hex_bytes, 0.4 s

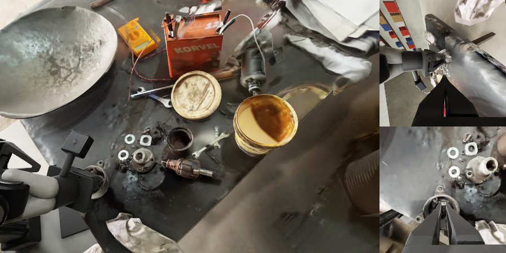R -254 535 126, 16 91 38, 95 -3 -32, 10. L -361 471 141, 83 53 -17, -45 82 36, 0. Camera 558, -7 90 43, 100 8 0

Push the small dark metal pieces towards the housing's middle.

7FE7FF7FF800800800FB7800800800800800800FFF
